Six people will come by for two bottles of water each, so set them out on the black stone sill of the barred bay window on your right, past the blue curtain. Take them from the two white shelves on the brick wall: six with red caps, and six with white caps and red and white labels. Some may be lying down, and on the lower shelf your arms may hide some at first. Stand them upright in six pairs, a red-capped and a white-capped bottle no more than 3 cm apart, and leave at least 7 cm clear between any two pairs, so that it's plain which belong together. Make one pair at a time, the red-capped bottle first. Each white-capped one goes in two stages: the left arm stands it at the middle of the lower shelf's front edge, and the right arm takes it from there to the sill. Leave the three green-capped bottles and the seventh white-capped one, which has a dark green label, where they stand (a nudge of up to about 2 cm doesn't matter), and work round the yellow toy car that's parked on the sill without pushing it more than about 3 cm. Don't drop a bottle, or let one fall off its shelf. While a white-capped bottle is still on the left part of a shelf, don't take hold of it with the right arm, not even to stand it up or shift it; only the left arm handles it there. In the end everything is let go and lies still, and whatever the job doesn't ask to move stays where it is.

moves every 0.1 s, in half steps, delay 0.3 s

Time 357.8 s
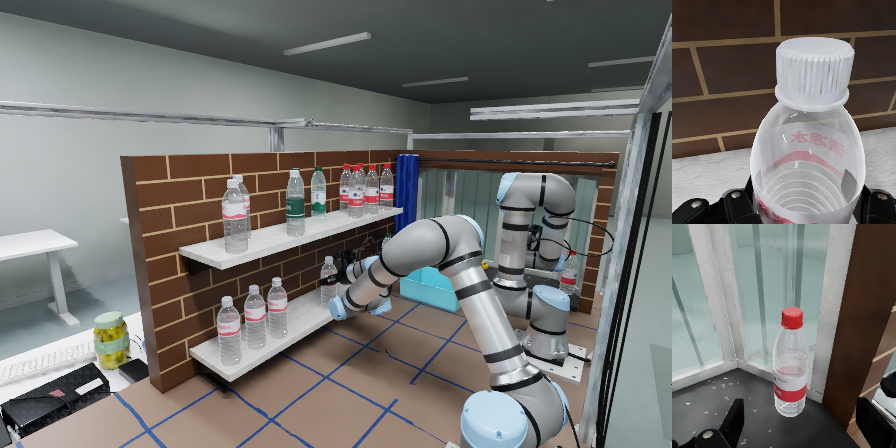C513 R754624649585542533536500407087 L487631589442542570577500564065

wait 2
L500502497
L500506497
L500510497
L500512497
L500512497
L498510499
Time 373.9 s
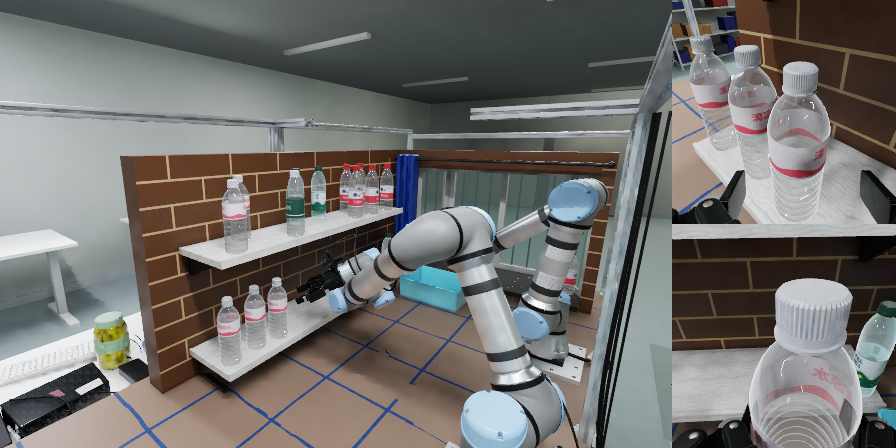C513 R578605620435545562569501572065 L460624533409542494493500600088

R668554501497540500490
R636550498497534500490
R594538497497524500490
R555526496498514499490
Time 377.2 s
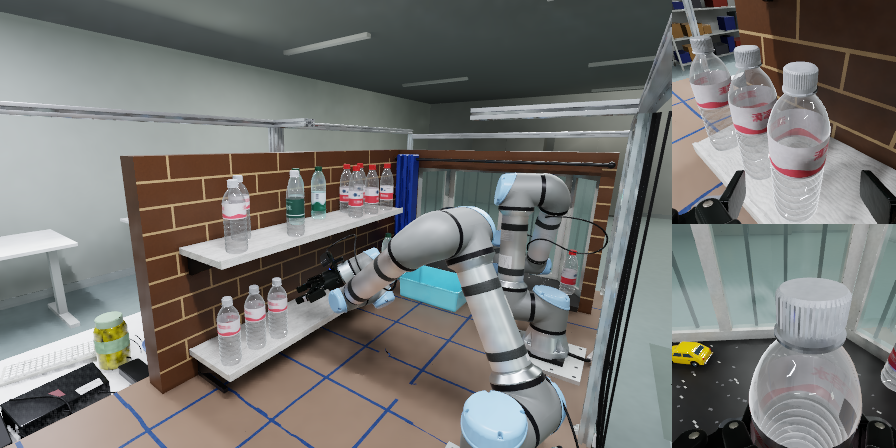C513 R724634670562547563571500430065 L460624533409542494493500600088

R707556406503566492490
R693556398503564492490
R664548404502554494490
R618534427501540496490
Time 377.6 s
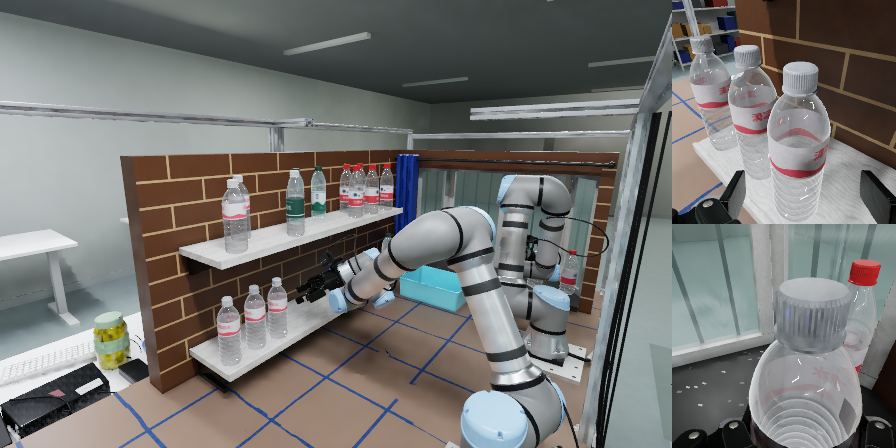C513 R755642661580545540544500410065 L460624533409542494493500600088

R571520453501524498490
R539510474501512498490
R519504487501506498490
R512500494
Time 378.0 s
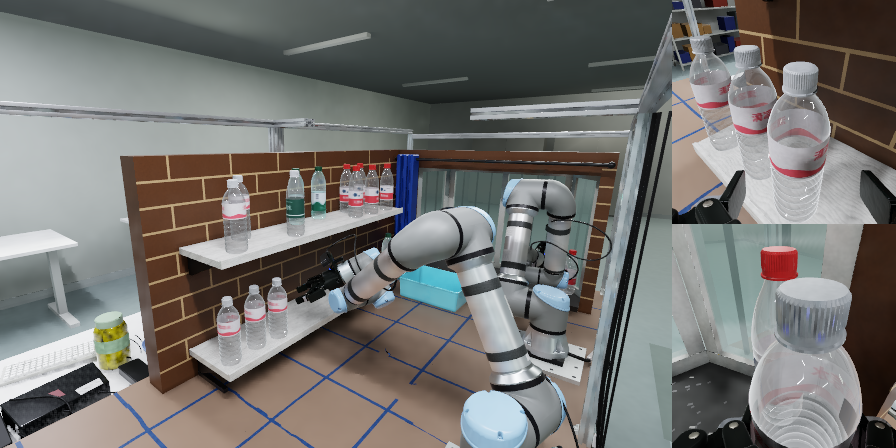C513 R773647651587543522525500403065 L460624533409542494493500600088

R507500498
R504498498
hold
hold
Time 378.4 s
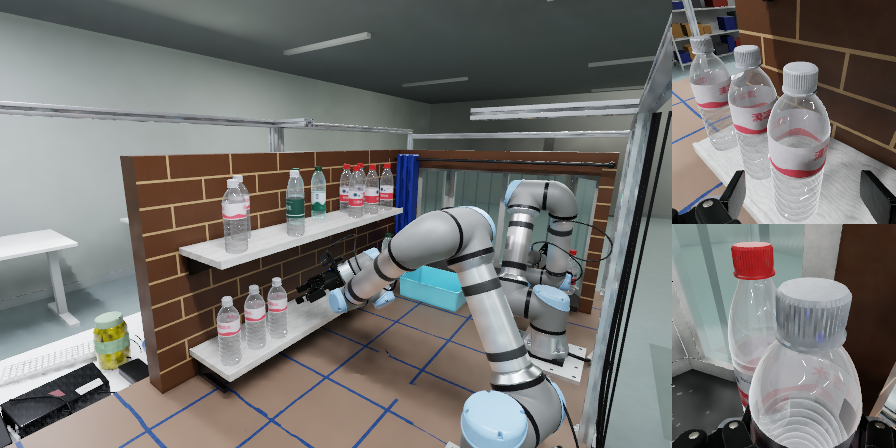C513 R775648650588543520522500403065 L460624533409542494493500600088

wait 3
R500504503
R504510505
R505512506
R505514506
R504512505
R502508504
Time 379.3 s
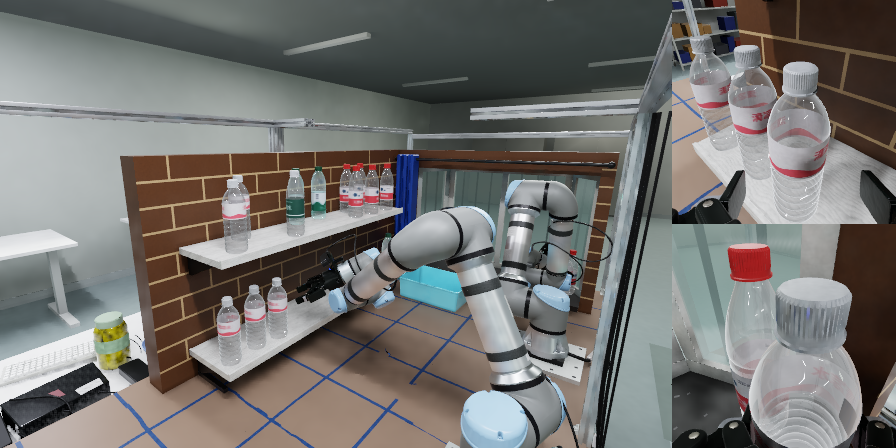C513 R776648650588542520522500402065 L460624533409542494493500600088

R502508501499500502522
R500506500499500502522
R500506500499500502522
R500506500499500502522
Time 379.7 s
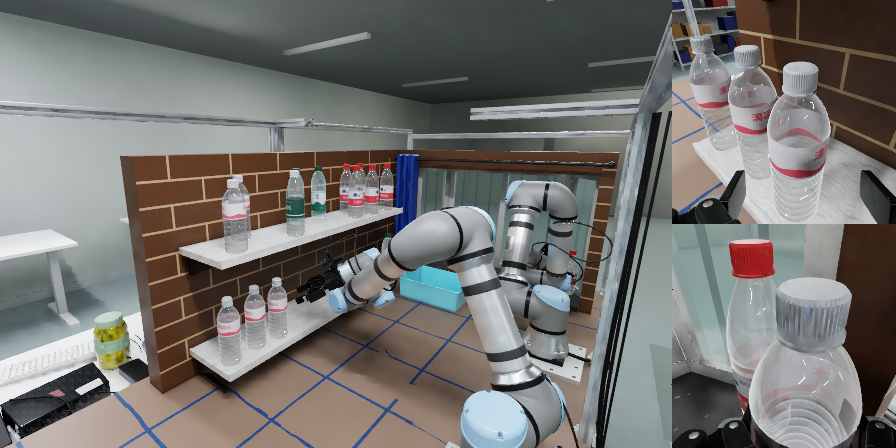C513 R777649650589542520522501402065 L460624533409542494493500600088

R461482492499500502522
R426454483499500502509
R389430476
R366414469
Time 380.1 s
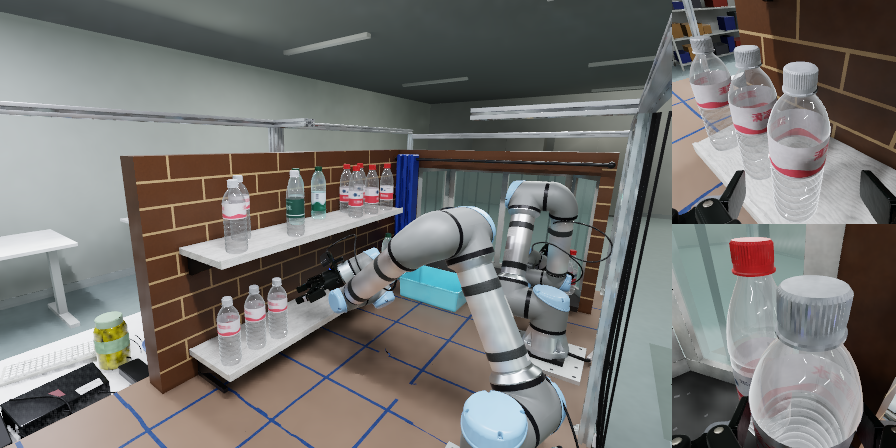C513 R777649650588542520522500402087 L460624533409542494493500600088

R392430475
R424452482
R457474488
R478488493
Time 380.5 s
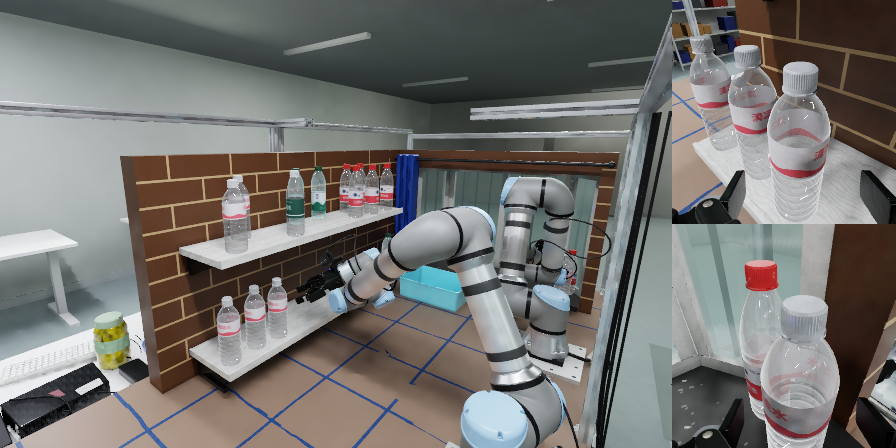C513 R766642648588543520522500402087 L460624533409542494493500600088

R488496496
R494498498
hold
hold
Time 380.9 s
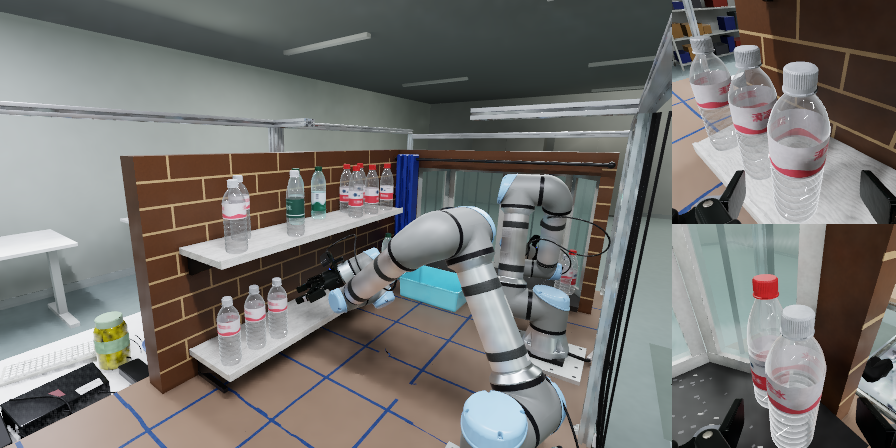C513 R759637646588543520522500402087 L460624533409542494493500600088

hold
hold
hold
R494500515500496500500
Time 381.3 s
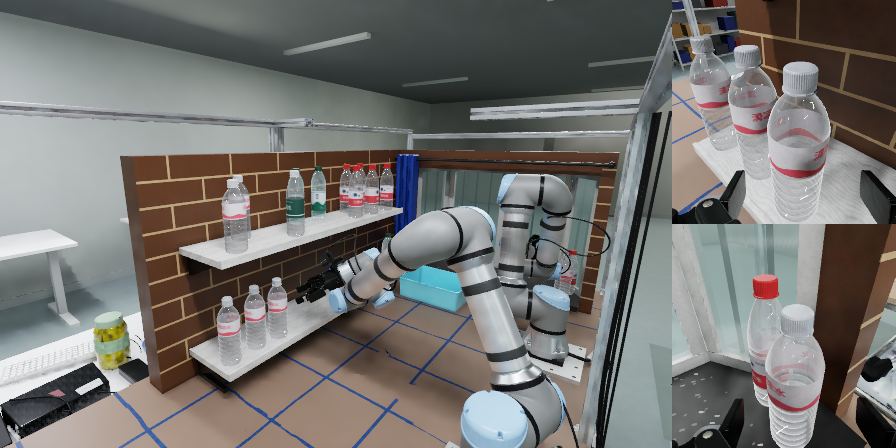C513 R758637646588543520522500402087 L460624533409542494493500600088

R474492553500484503500
R439480611498464506500
R389460679496440509500
R324432738493416512500
R344440700495428511500
R282412724495412511500
R328430664497434508500
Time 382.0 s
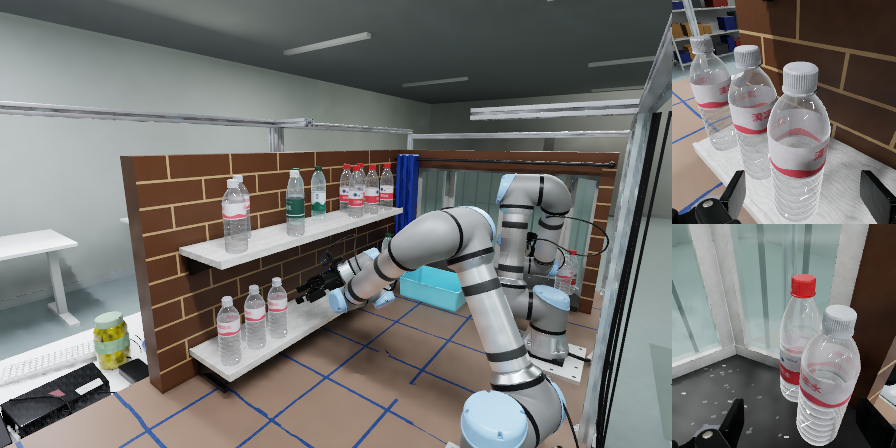C513 R752635657584545531535500406087 L460624533409542494493500600088

R253398686497412508500
R301416637498432506500
R211376651496408505500
R269400609498428503500
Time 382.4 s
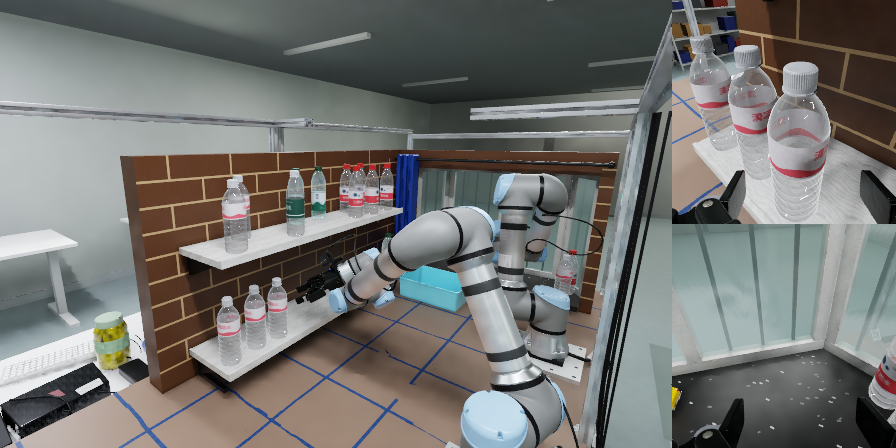C513 R727625686565550557566500425087 L460624533409542494493500600088

R323422576498446503500
R244382573500424503500
R296404552500440503500
R182348542500410503500
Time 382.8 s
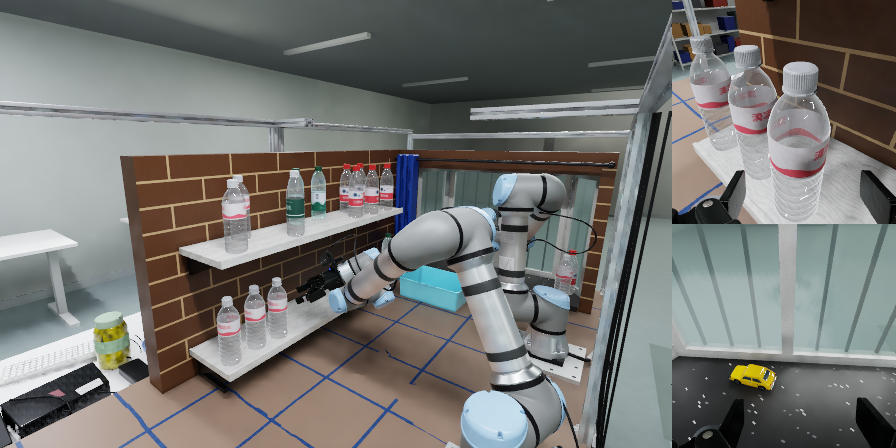C513 R698613702542552574587501450087 L460624533409542494493500600088

R243374526502428501500
R303402512502444501500
R231360482504424501500
R291388478504440501500
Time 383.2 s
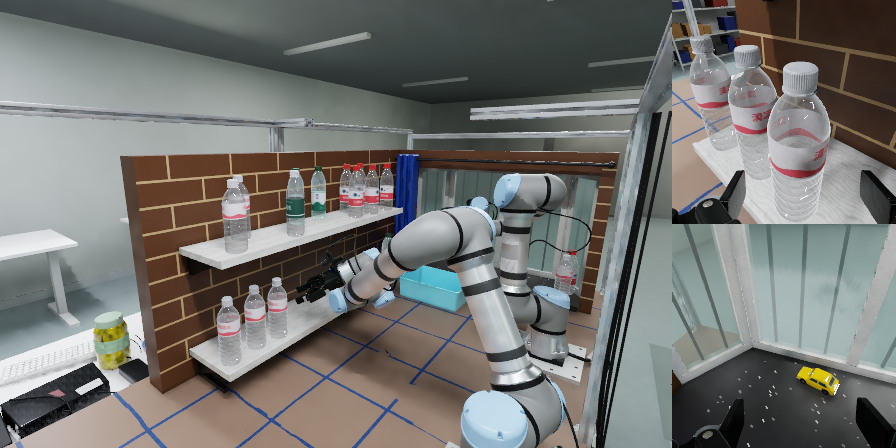C513 R668600709517553583598502478087 L460624533409542494493500600088

R195330436506414502500
R259364440506432502500
R317394448504448501500
R270358404507432500500
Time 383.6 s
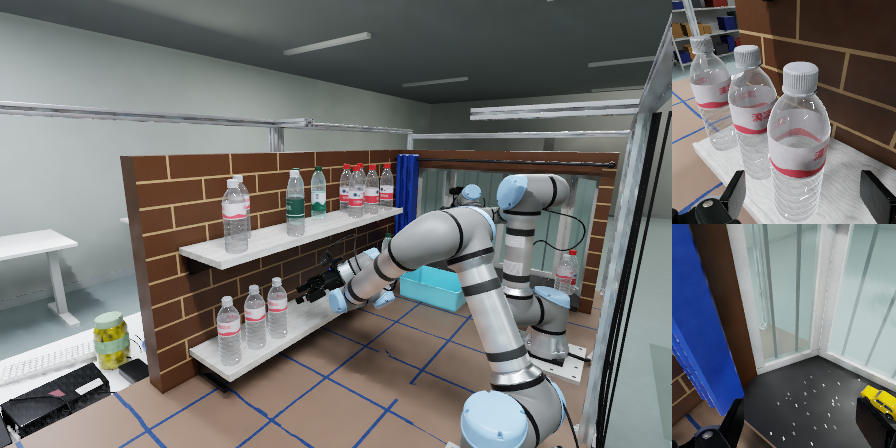C513 R640586708494551586600503506087 L460624533409542494493500600088

R324390419507448500500
R263342364509426501500
R318374387509442501500
R290346344510430503500
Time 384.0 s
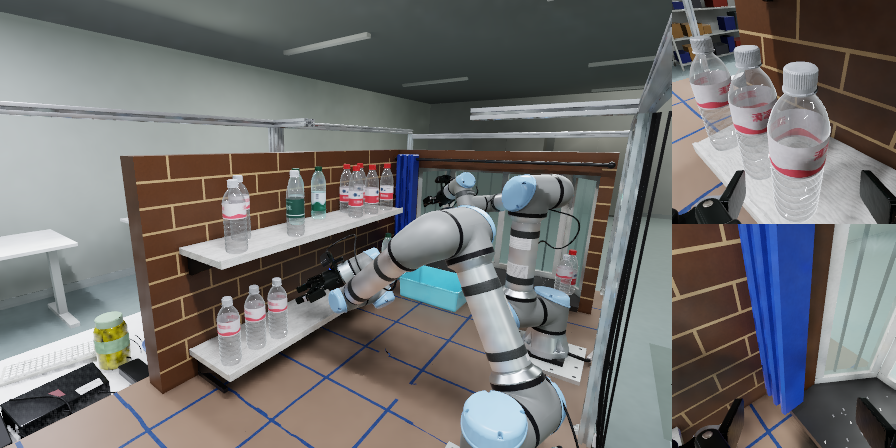C513 R613570699471549582595503532087 L460624533409542494493500600088

R345382377508448503500
R338370349510442503500
R350374346510444503500
R377392363508452503500
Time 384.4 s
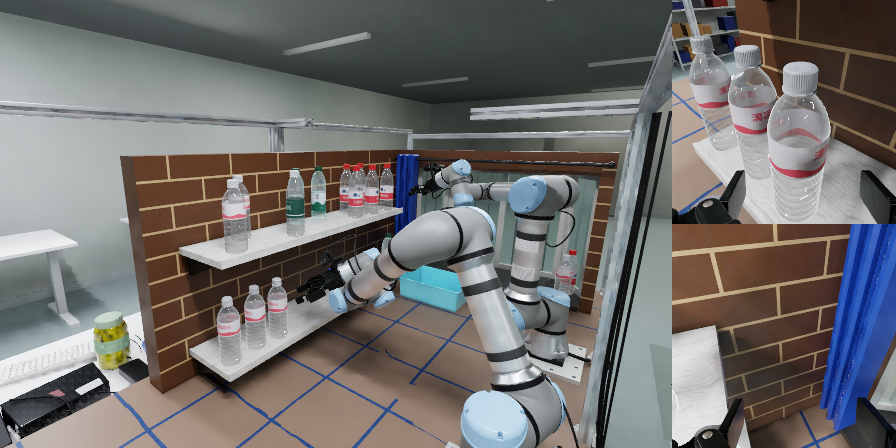C513 R592556686452547574585502553087 L460624533409542494493500600088

R414420397506466502500
R448450435503478502500
R474472464502488501500
R487484481502494501500
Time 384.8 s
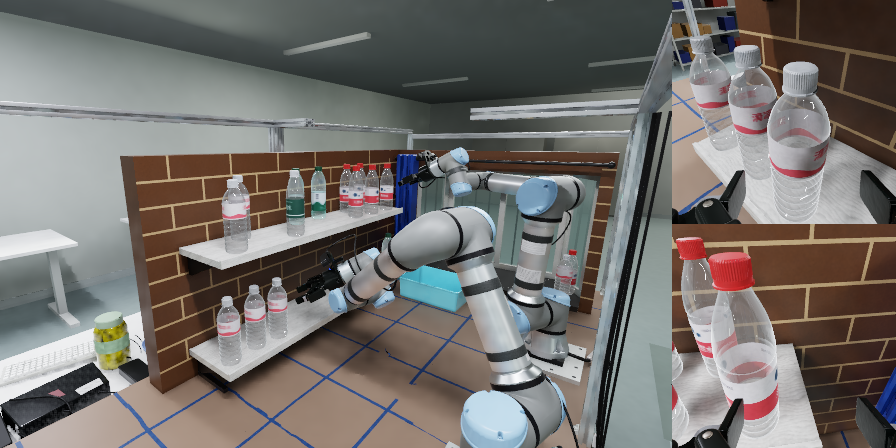C513 R572541668434543562569501573087 L460624533409542494493500600088

R494490491
R496494495
R500496497
hold
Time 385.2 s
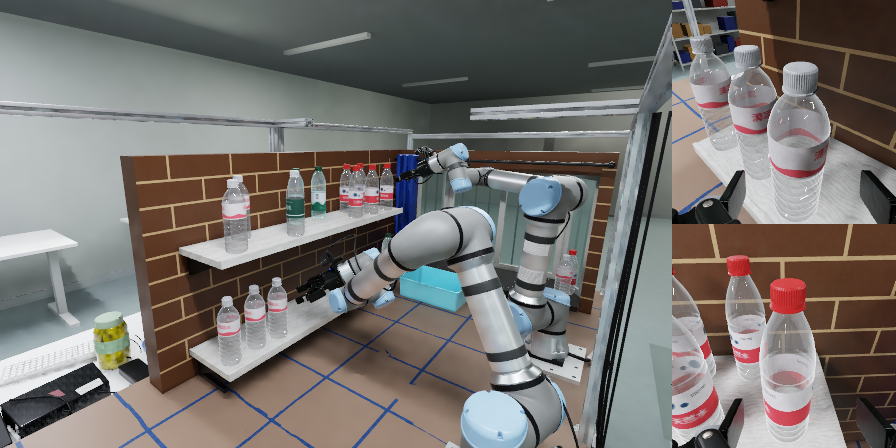C513 R569537663431543559565500576087 L460624533409542494493500600088

hold
hold
hold
hold
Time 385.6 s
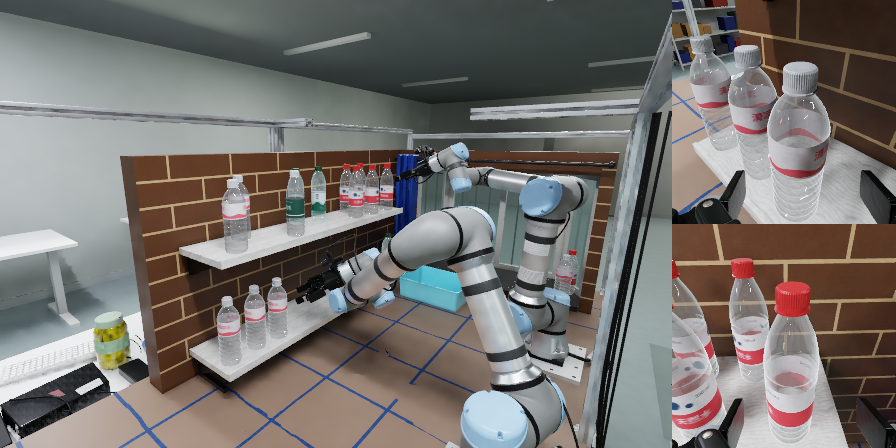C513 R569537663431542559565500576087 L460624533409542494493500600088

R470518528
R410552573
R377572594
R388564582
R419548557
R452530532
R474516516
R487508508
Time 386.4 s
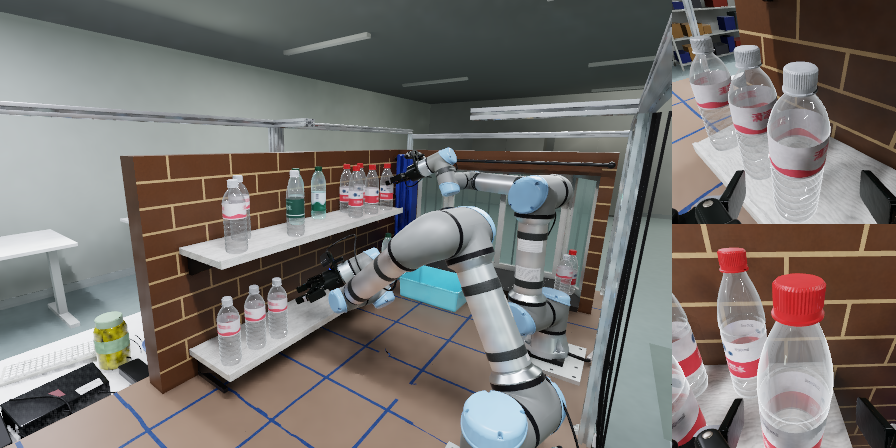C513 R556544673431542559565500576087 L460624533409542494493500600088

R493504502
hold
hold
R505498496
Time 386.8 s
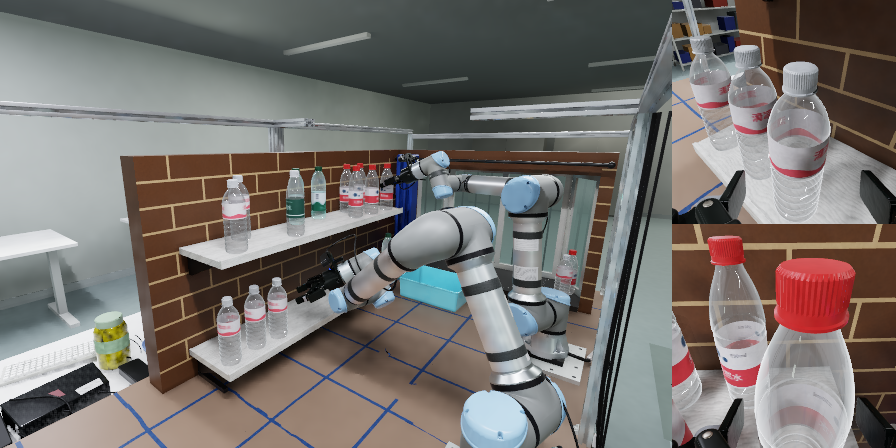C513 R553546675431542559565500576087 L460624533409542494493500600088

R505498496
R504498498500500500460
R504498498500500500460
R503500500500500500460
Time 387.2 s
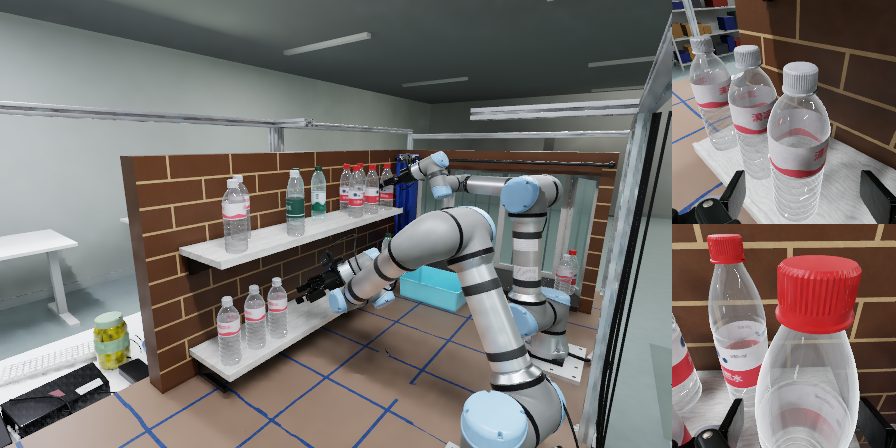C513 R553546675431542559565500576087 L460624533409542494493500600088

hold
R502500501500500500460
R499500502500500500460
R504484498500500500460
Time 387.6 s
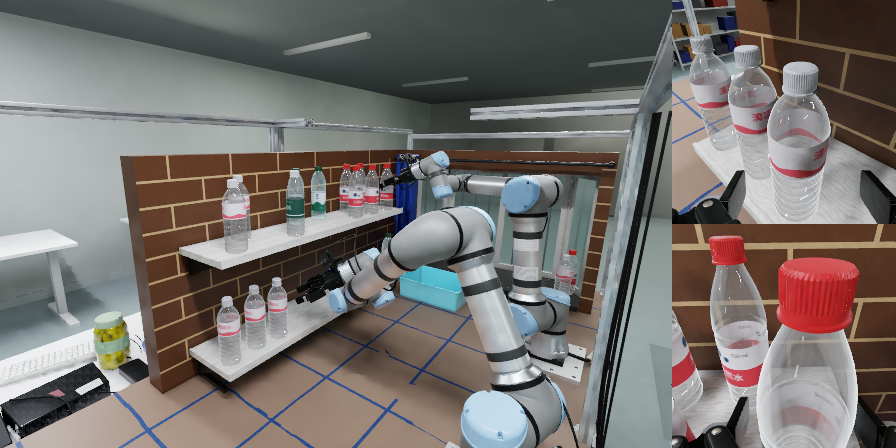C513 R553546674431542559565500576073 L460624533409542494493500600088

R508466493500500500460
R532446474500500500460
R554426453
R574416435
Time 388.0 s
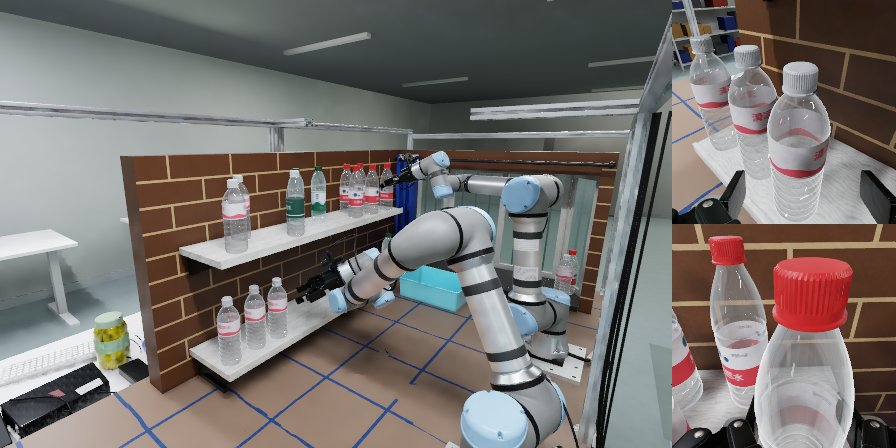C513 R554546674431543559565501576061 L460624533409542494493500600088

R587412422
R593414417
R595412414
R574432433
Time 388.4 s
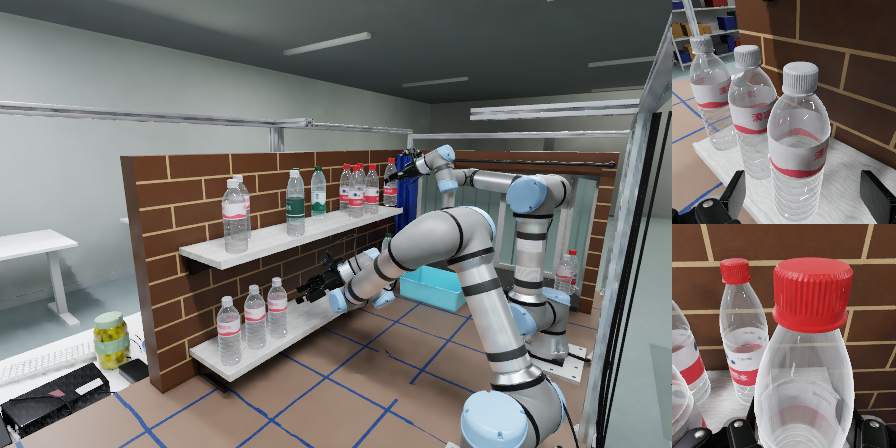C513 R560537669431543559565500576061 L460624533409542494493500600088

R550454455
R527472473
R513486485
R506492492
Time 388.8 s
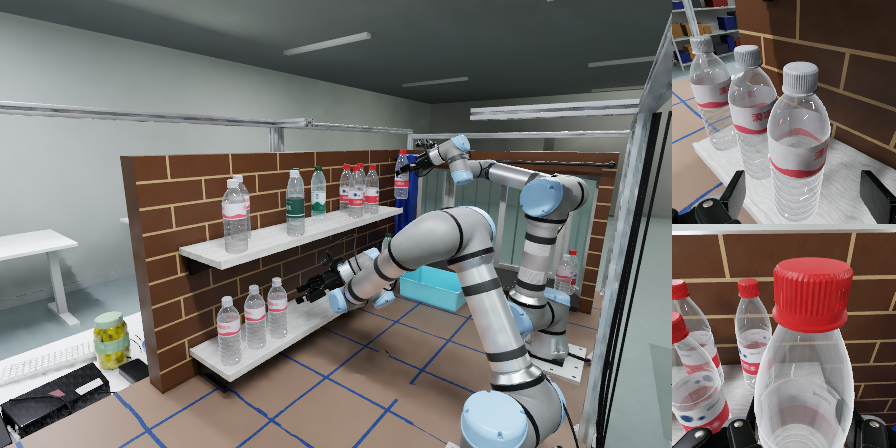C513 R570529661431542559565500576061 L460624533409542494493500600088

R502494497
R501496498
hold
hold
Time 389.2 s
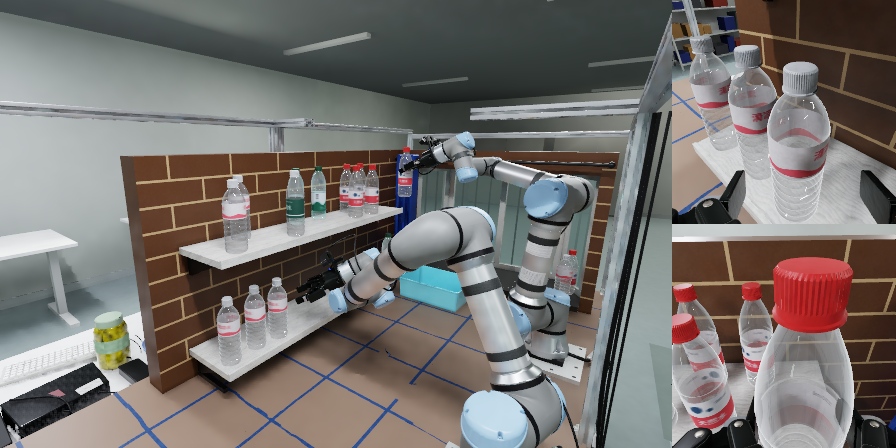C513 R572526658431542559565500576061 L460624533409542494493500600088

hold
R505508516500504500490
R526528559501512498490
R561564624500526497490
R611610700497542498490
R602600676497538498490
R655634725497552498490
